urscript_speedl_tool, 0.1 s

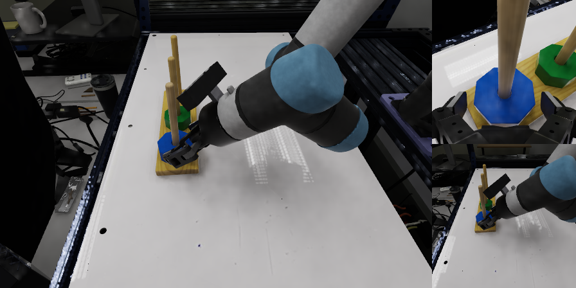R -68 357 346, -63 71 33, 46 0 89, 83. Camera 411, 0 72 69, 100 0 0

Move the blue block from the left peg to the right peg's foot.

speedl(in_tool([0.000, 0.001, 0.022, 0.00, 0.00, 0.00]), a=5)
rq_move(7)
